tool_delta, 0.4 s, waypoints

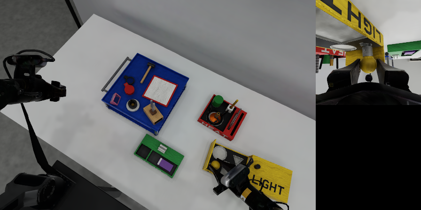R 215 766 90, -51 50 70, -82 -3 -58, 31. L -308 534 283, 9 86 50, -99 2 14, 47. Camera 835, 0 92 39, 100 0 0

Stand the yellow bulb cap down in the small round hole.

R507497504500500498469 L500500500500500500501
